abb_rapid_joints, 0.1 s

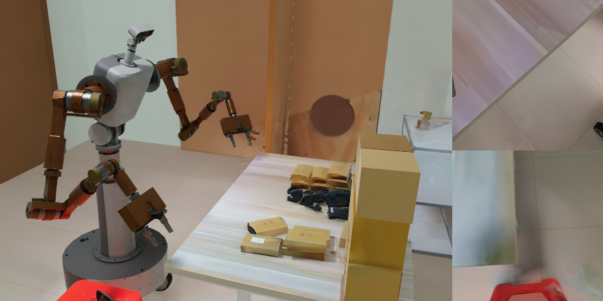R joints 110 -72 -41 -119 33 93 -8, 584 -618 128, 62 -7 -78, -11 -99 1, 84. L joints 55 80 -91 -124 -32 96 12, 587 364 123, 43 -44 -79, -72 -70 0, 84. Base. Camera 1164 -1774 892, -28 90 -34, 95 30 0
T_ROB_R: MoveAbsJ [110.0,-72.0,-40.6,-119.3,32.9,93.2,-7.8], vmax, fine, tool0;
T_ROB_R: g_MoveTo 83.7;
T_ROB_L: MoveAbsJ [54.7,79.7,-90.9,-123.7,-32.4,95.6,12.3], vmax, fine, tool0;
T_ROB_L: g_MoveTo 83.7;
Set_base [0.0,0.0,0.0];

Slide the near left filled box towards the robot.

Set_base [9.8,0.6,0.4];
